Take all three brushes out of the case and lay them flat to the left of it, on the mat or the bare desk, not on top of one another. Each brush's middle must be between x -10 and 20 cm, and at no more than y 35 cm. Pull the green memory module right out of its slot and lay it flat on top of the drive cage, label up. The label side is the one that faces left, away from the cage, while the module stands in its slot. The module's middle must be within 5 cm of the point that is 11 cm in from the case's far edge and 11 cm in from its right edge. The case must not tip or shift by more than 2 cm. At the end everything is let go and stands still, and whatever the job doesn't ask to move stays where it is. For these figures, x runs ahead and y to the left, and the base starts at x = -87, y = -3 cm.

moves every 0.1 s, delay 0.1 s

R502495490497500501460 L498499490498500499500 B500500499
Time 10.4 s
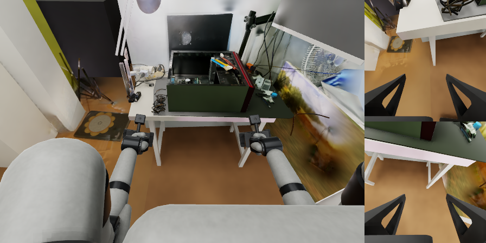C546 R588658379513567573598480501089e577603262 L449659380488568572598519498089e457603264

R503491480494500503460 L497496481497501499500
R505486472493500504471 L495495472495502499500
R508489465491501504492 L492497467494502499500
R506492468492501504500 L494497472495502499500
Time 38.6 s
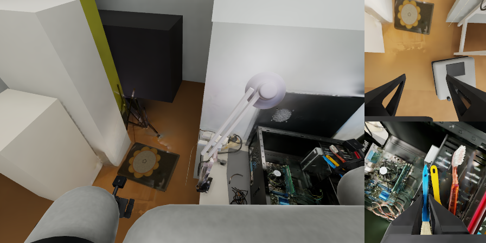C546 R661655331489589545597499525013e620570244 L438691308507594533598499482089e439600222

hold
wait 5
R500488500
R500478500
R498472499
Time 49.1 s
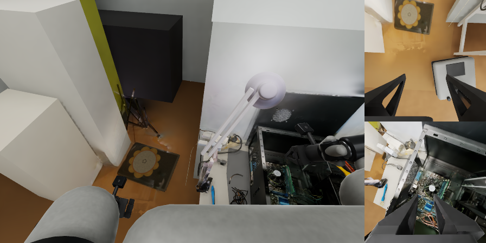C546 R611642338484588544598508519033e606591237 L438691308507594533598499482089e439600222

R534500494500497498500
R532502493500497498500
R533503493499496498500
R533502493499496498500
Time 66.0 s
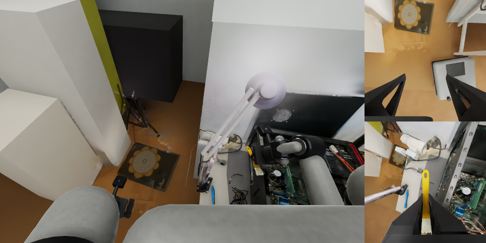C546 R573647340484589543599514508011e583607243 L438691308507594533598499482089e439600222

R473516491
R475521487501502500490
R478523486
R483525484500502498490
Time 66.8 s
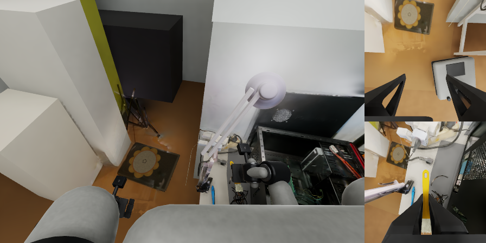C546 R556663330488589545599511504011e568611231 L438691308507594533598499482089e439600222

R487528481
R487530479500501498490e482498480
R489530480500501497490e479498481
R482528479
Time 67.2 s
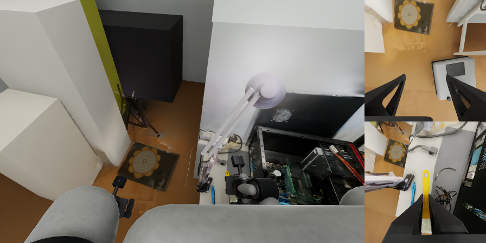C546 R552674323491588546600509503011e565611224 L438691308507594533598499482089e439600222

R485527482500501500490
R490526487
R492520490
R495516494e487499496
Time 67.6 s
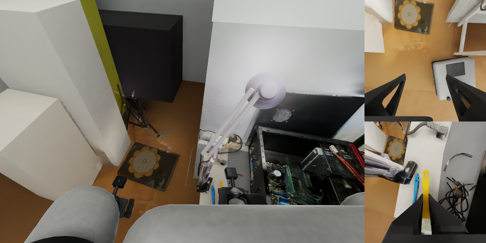C546 R547685317490588546600510503011e560611220 L438691308507594533598499482089e439600222

R497514499e486500499
R495515498
R499510498
R501507500
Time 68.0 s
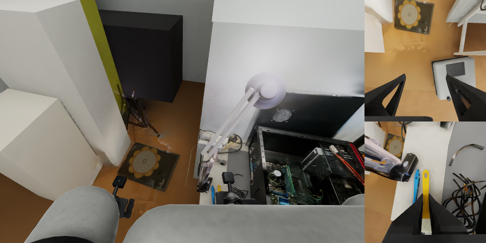C546 R545691315491589545600509503011e557611219 L438691308507594533598499482089e439600222

R501506502
R501508501
R501507501
R500507502
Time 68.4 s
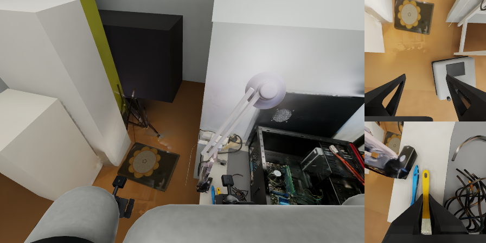C546 R545694314490589545600510502011e556611220 L438691308507594533598499482089e439600222

R501506504
R501503505
R502500505e494500501
R502499504e494499500
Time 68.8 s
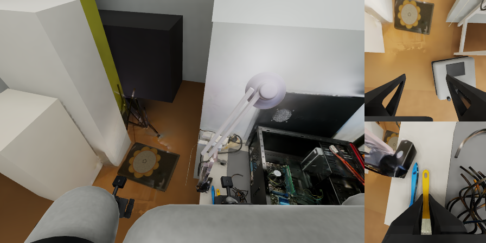C546 R545696314490589545600509503011e556611220 L438691308507594533598499482089e439600222

R500499502502501499514
R500499502502500499510
R500499501501500500507
hold
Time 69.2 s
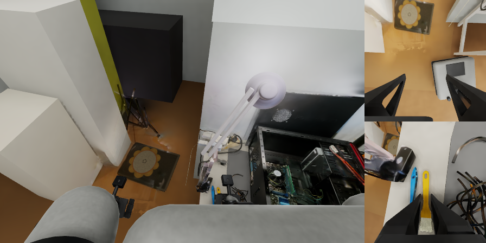C546 R546696316491588547600509502021e555611221 L438691308507594533598499482089e439600222

hold
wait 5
R499489500
R499478500
R502468503
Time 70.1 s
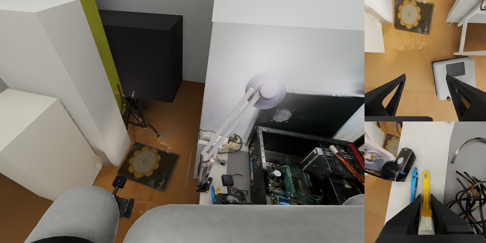C546 R546693316491588547600509502020e555611220 L438691308507594533598499482089e439600222

R503465504
R509463511499499500500
R513461518498499501500
R517460525499499502500
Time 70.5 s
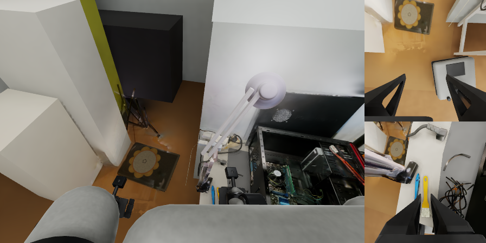C546 R548679317490589544599510502020e557611220 L438691308507594533598499482089e439600222

R521455533501499501500
R519457531500498501500
R518457529500498502500
R522457529501498502500
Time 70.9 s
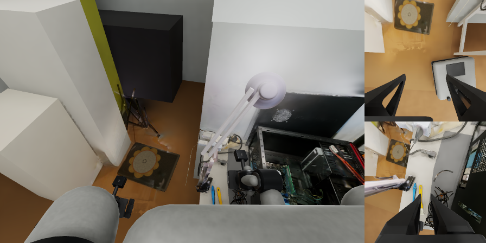C546 R556665327488589543599512503020e561612229 L438691308507594533598499482089e439600222

R523458528500498502500
R530463524500498501516
R535465521501498500516
R538476512501499498509
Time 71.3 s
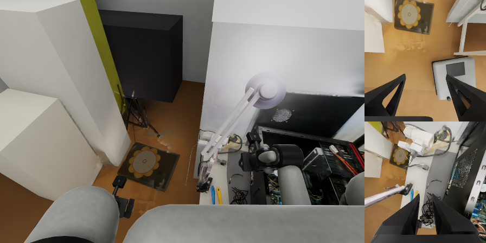C546 R569650338485589543599514505035e571611240 L438691308507594533598499482089e439600222

R535484506501498498500
R530489503500498498500e531488502
R531493501500498497500
R537494501501499496500
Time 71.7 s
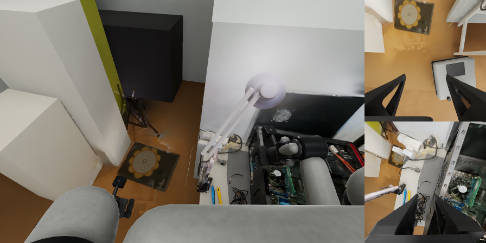C546 R580646339485589543599513507035e581608242 L438691308507594533598499482089e439600222

R535496499
R532497498500499498500
R533497498500498498500
R532497499e527482494
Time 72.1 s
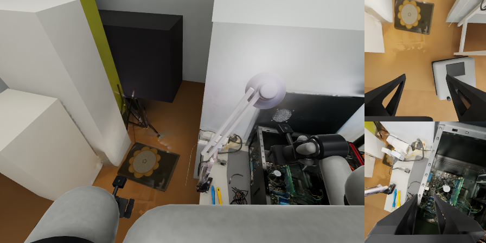C546 R595644339488589544599509508035e590603241 L438691308507594533598499482089e439600222

R532499497500499498500e526481493
R537499496500499496500
R535499496500499497500
R531499496500499498500
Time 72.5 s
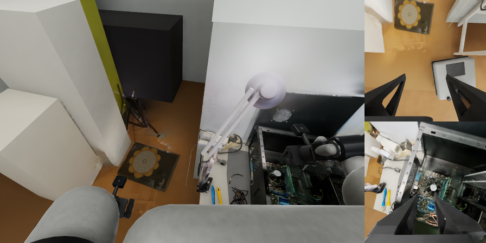C546 R609643338491589545599506509035e600597239 L438691308507594533598499482089e439600222

R533498496
R532498497500499498500
R532498498
R533498497500499498500
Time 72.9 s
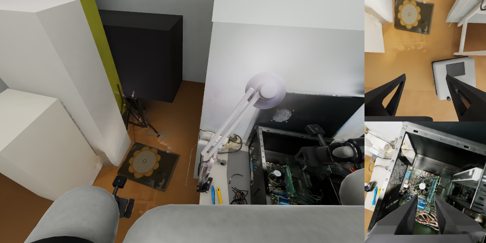C546 R621643337492589546599503510035e606592237 L438691308507594533598499482089e439600222

R534498496
R533497497500499498500
R535498497500499497500
R534497497500499497500
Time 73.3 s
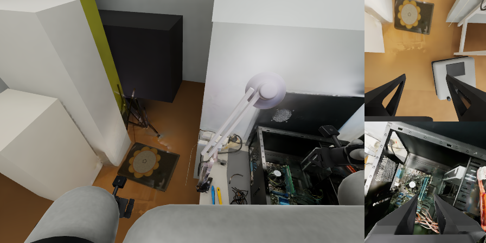C546 R635643336494589546599501511035e610587236 L438691308507594533598499482089e439600222

R532497498
R536497498500499498500
R534495499500499497500
R533494500501499497500
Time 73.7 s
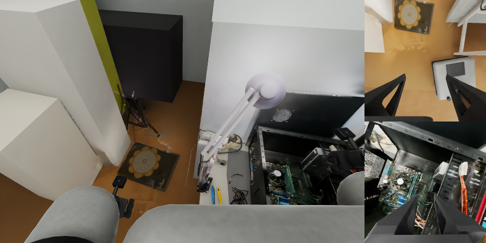C546 R650644334496589545599498512035e614582238 L438691308507594533598499482089e439600222

R535493500
R534493500500499498500
R533493502500499497500
R530494502501499497500
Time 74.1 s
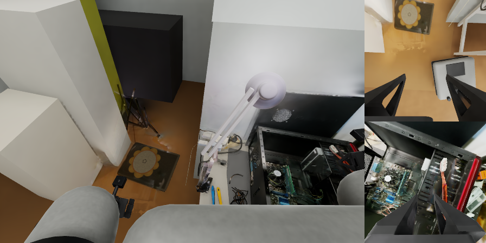C546 R662643332498589546599496513035e616578240 L438691308507594533598499482089e439600222

R528495501
R516495502
R512499503501499499500
R512502504
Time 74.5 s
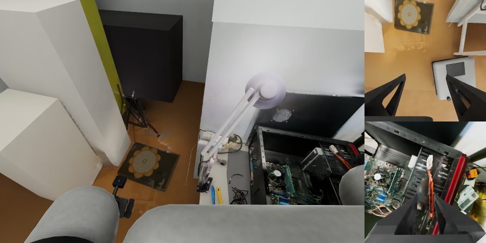C546 R672643332500588547599493514035e617575244 L438691308507594533598499482089e439600222

R512504501
R507500503
R503500504
R500503503
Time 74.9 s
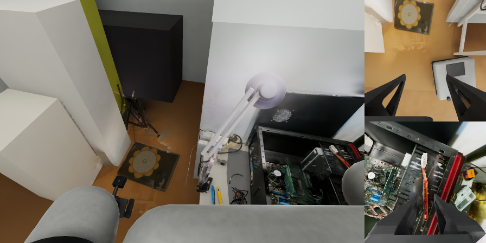C546 R676644332500588547599492514035e618575246 L438691308507594533598499482089e439600222

R499506502
R500506502
R501504503
R501502504
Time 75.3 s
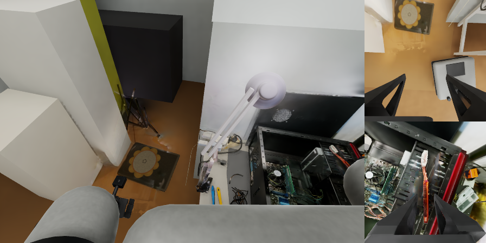C546 R676648331500589546599493514035e617575248 L438691308507594533598499482089e439600222

R500500504
R500498503
R500497503
R500497502
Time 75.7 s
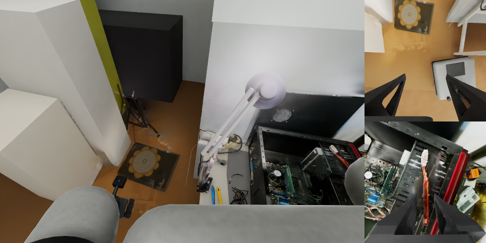C546 R676649332499588547599493514035e617575249 L438691308507594533598499482089e439600222

R500497502
R500498502
R500498502
R500498502
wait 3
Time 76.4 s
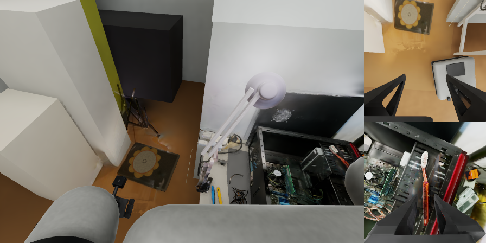C546 R676648332499588547599493514035e617575249 L438691308507594533598499482089e439600222

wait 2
R501505500500499500491
R502509501500499500491
R502509501500499500495
R501505503
R501503503
